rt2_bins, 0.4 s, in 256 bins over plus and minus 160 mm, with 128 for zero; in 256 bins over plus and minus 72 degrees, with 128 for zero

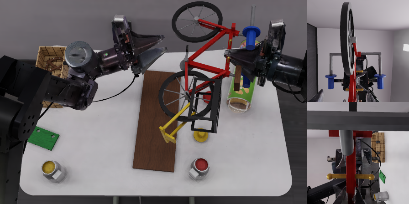R 397 -167 261, 43 88 -19, -5 -19 -98, 8. L 445 -16 232, 28 -95 16, 2 17 99, 44. Camera 2 0 866, 42 0 -91, 0 -100 0

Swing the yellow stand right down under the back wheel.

0 120 151 119 96 132 132 255 57 145 106 152 94 115 180
